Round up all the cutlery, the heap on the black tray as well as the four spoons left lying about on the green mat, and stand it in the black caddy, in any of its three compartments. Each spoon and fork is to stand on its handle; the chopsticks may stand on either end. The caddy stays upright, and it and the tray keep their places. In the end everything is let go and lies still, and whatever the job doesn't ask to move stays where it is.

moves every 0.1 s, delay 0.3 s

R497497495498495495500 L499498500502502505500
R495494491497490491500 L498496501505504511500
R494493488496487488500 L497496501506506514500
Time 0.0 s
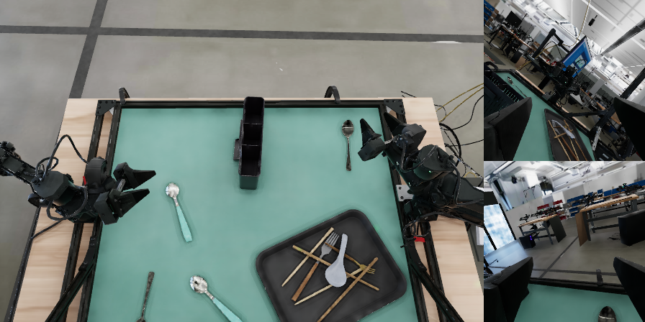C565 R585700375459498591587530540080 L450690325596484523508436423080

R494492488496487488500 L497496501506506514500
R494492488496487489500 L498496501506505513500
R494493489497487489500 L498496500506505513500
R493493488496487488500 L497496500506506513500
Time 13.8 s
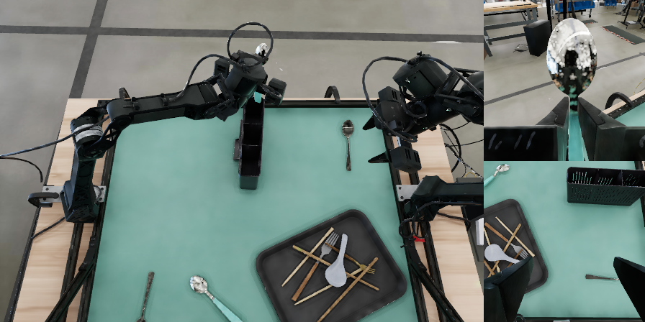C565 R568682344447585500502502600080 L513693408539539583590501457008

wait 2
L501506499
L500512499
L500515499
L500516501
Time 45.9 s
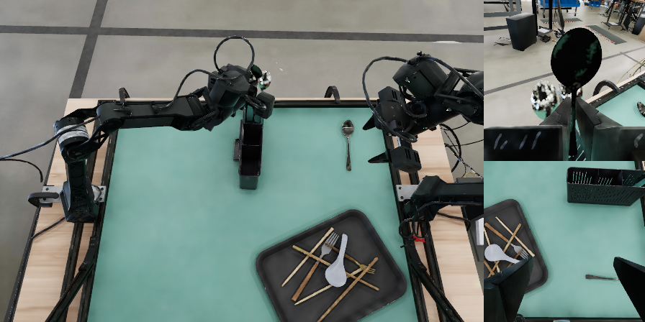C565 R568682344447585500502502600080 L510702403550540577585491449005

L500515499
L500515500
L500513500
L500512500
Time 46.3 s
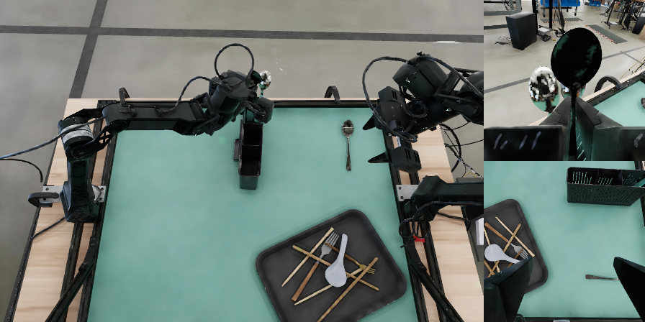C565 R568682344447585500502502600080 L510708403550540577585491449005

L500514500
L499515501
L500515500
L500513500
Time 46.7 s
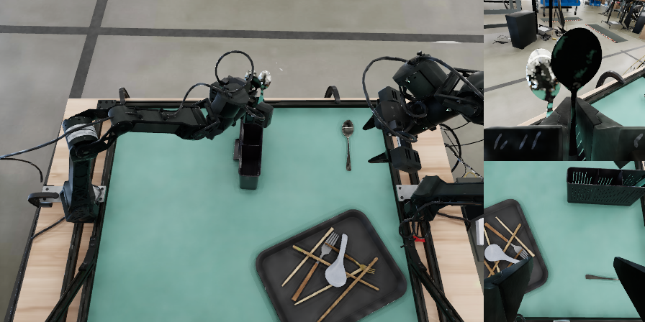C565 R568682344447585500502502600080 L510714403550540577585491449005

L500513500
L500512500
L500508500
L500505499
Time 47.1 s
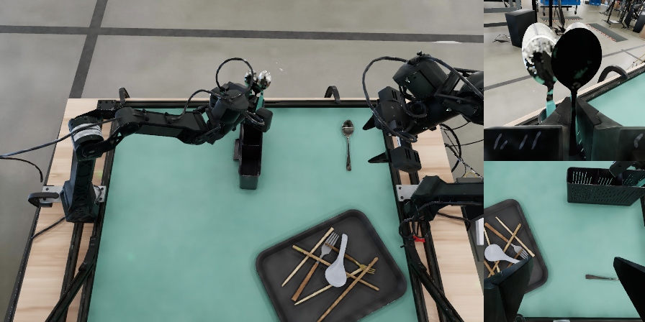C565 R568682344447585500502502600080 L510719402550540577585491449005

L499504500
L500503499500500500514
L500502500499500500512
L500500501500500500509
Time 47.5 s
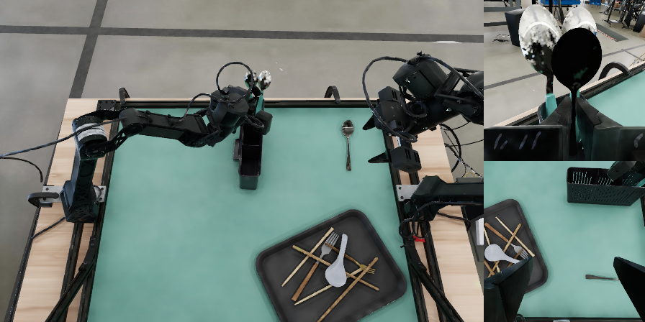C565 R568682344447585500502502600080 L510722402550540577585491449005

hold
hold
hold
L496498496
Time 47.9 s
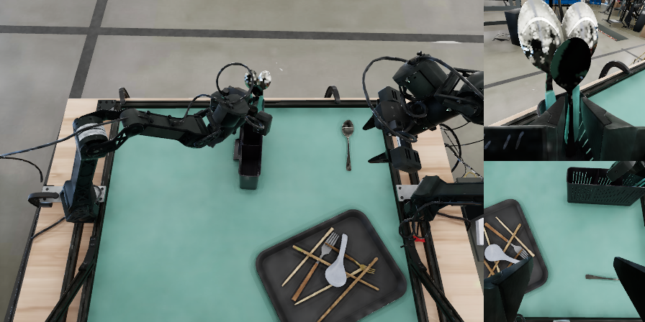C565 R568682344447585500502502600080 L510723402550540576585490449015

L494494492
L493492491
L493491490500500499535
L492492490500500500535
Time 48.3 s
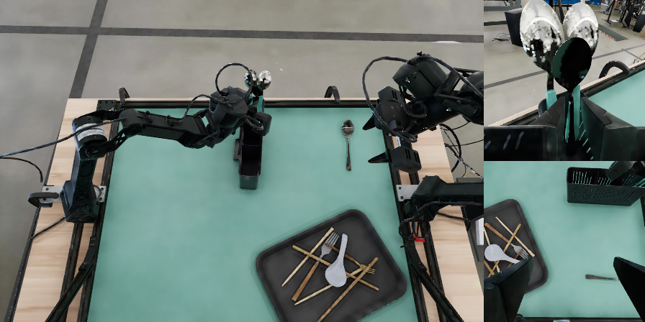C565 R568682344447585500502502600080 L509723401550540576585491449015

L493491490500500500523
L495494494500500500505
L498497498
hold
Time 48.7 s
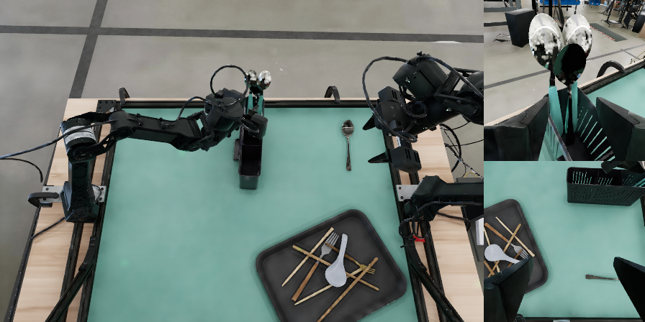C565 R568682344447585500502502600080 L507719397550540576585491449047

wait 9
L499498500
L493495499499502502500
L485488497499506505500
L477482495499509507500
L470479491499512508500
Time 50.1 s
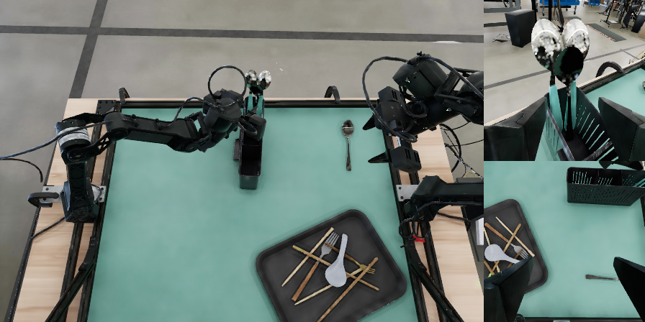C565 R568682344447585500502502600080 L505717396551540576585490448050

L464479485498514508500
L458480481498515508500
L455482475498517507500
L453486470498517507500
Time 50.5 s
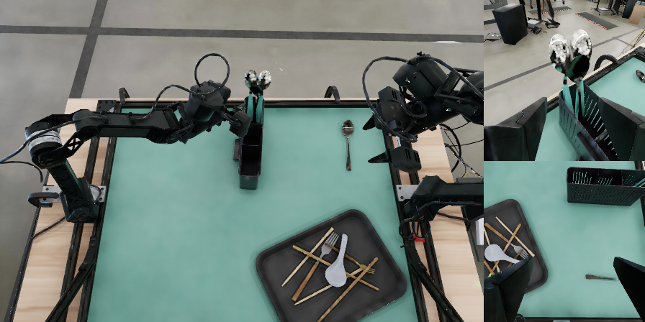C565 R568682344447585500502502600080 L495710393556547568578496438050

L453490466498517506500
L456494465498516505500
L460498465499516503500
L465500467499514502500
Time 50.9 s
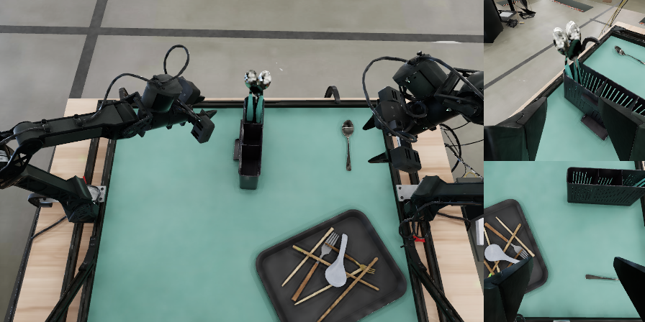C565 R568682344447585500502502600080 L477703383565555553563501422050

L472502471499511501500
L480502478499508501500
L488502487500505500500
L495501495
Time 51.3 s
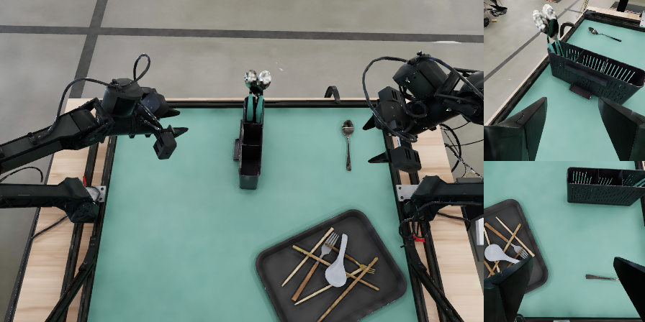C565 R568682344447585500502502600080 L461702369572558538545501411050

hold
hold
hold
hold
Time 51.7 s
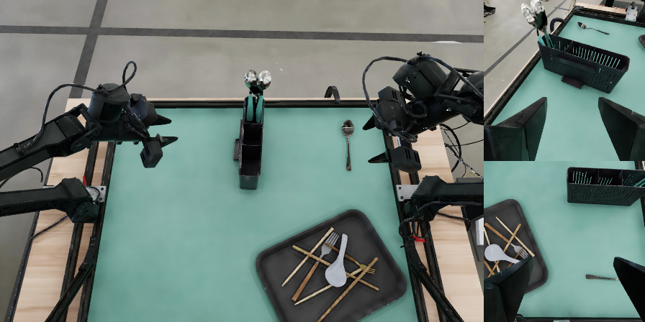C565 R568682344447585500502502600080 L457702364574558533540501408050

R499501502499502500500
R497506508497506498500
R495513516494512495500
R493519524491518493500
R493526531488524491500
R494533536486528489500
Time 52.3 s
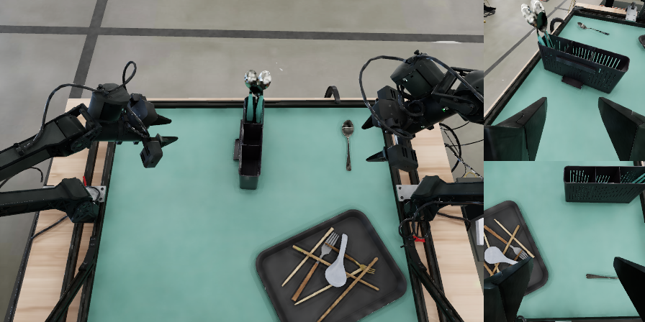C565 R568683346448586500508504600080 L457702364574558533540501408050

R498540540485532488500
R502544541485534487500
R506547540485536487500
R510550538485537486500
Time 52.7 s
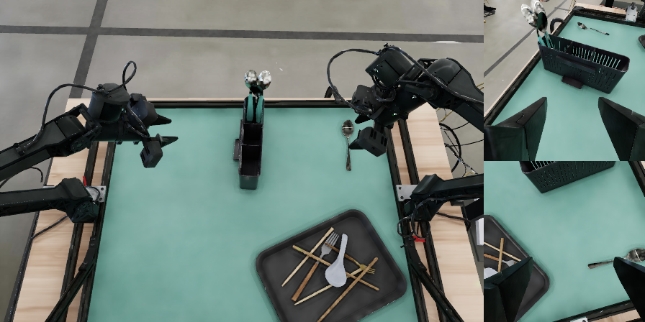C565 R565695360461592501542517589080 L457702364574558533540501408050

R515551535486537486500
R519550530487536486500
R521548525488533487500
R521544520490530488500
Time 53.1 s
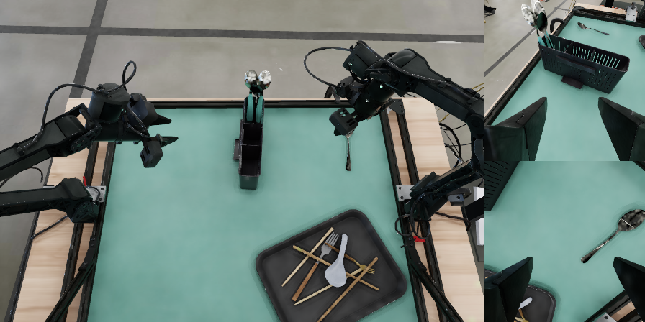C565 R568715377479598496583520553080 L457702364574558533540501408050

R520539515492526489500
R518533510494522491500
R514524506495516493500
R509514504497509496500
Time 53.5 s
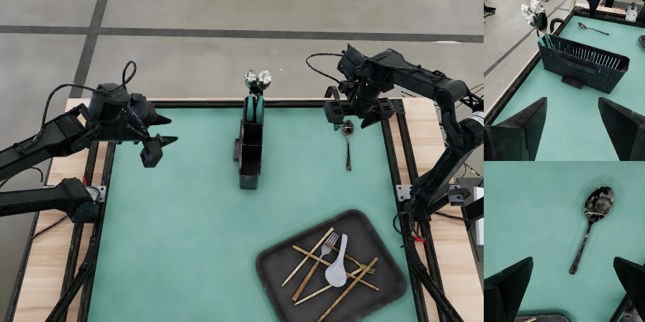C565 R577734387494599487599508509080 L457702364574558533540501408050

R504506502499504499500
R501501500
hold
hold
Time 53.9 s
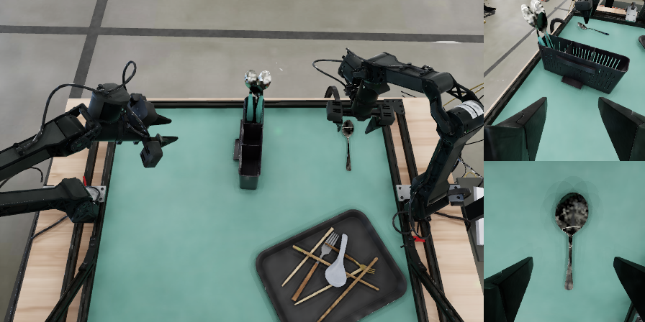C565 R583742389499598482599499489080 L457702364574558533540501408050

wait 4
R499506500500500500460
R498512499500499500460
R499516499500499500461
R499514499500500500480
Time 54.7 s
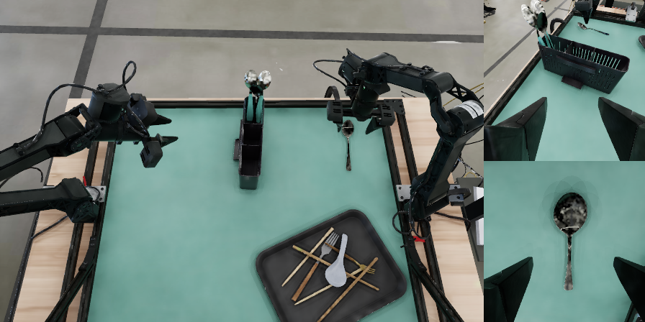C565 R583743389499598482599499489074 L457702364574558533540501408050

R499513498500500500492
R499512498
R500512498
R500511499
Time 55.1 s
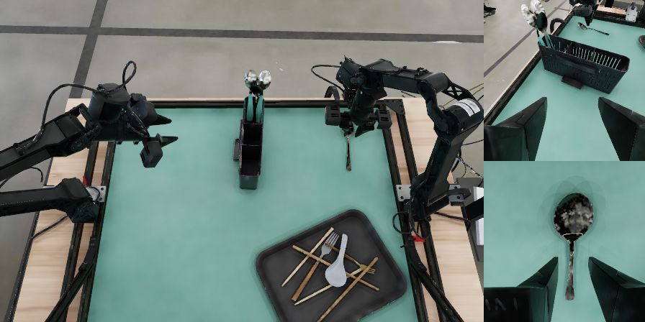C565 R582748389499598482599499489029 L457702364574558533540501408050

R499510499
R500506499
R500504499
R500504500
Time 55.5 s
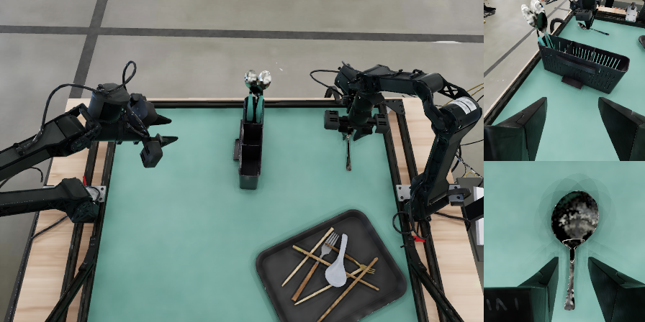C565 R582753388499598482599499490029 L457702364574558533540501408050

R500503500500500499471
R500501500500500499471
R499500500500500500484
hold
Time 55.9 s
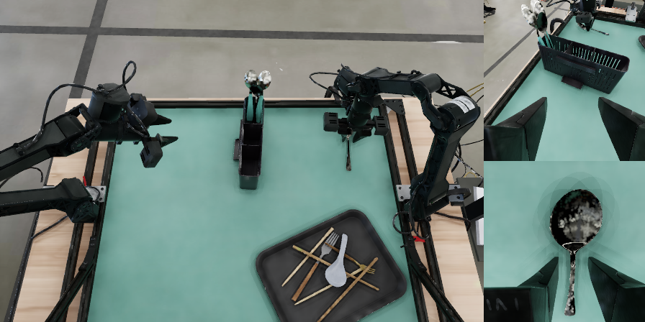C565 R582754387499598482599499490023 L457702364574558533540501408050

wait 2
R501495500
R500488500
R499484500
R500484500
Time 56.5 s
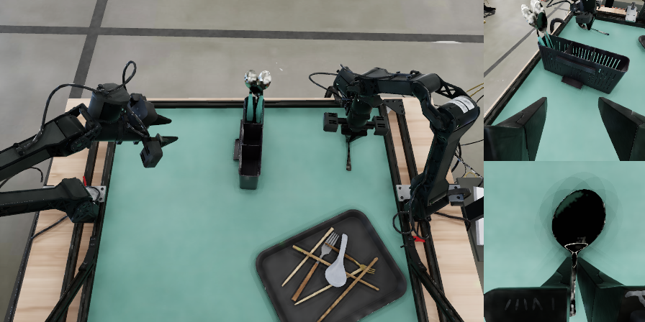C565 R582754388500598483599498490005 L457702364574558533540501408050

R500485501
R500492500
R500497500
hold
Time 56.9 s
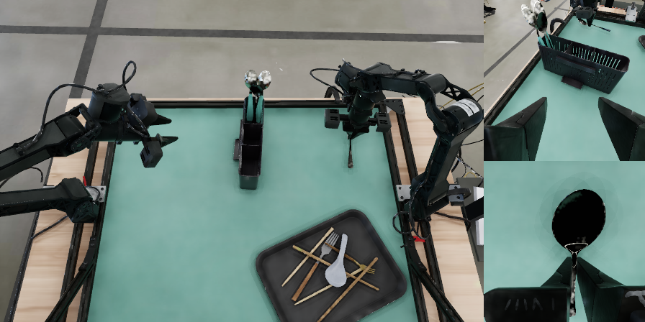C565 R582749388500598483599498489005 L457702364574558533540501408050

hold
R491496505504495502496
R469484516516483509496
R441464527530468516496
R421442526539459520496
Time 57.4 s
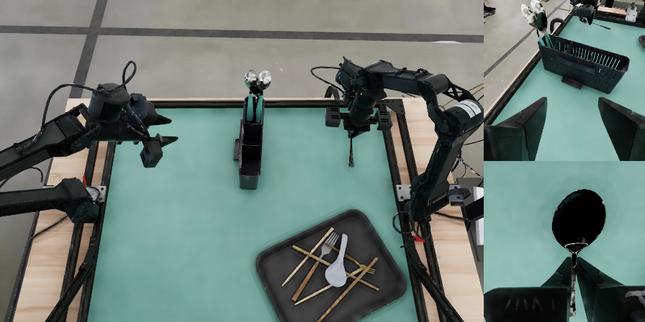C565 R582747388500599483599499490005 L457702364574558533540501408050

R416427516542458521496
R428427503537465518496
R453448497525478512496
R481477498510491505496
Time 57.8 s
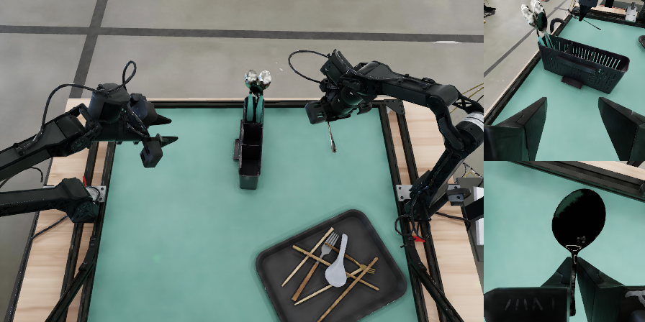C565 R557730395476595519591516537005 L457702364574558533540501408050

R497495500
hold
hold
hold
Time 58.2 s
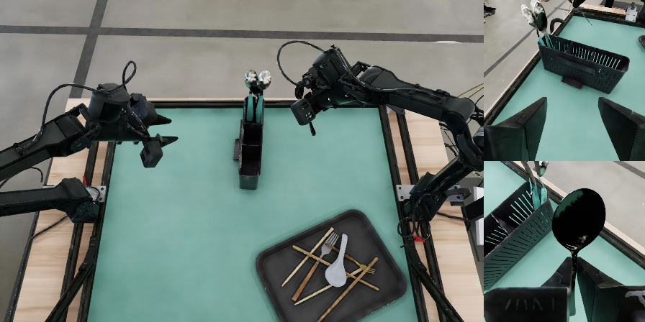C565 R541713394455582535575513565005 L457702364574558533540501408050

R494497501502499501496
R479490504507494504496
R458481506514488507496
R443472506520485510496
R435465501522483512496
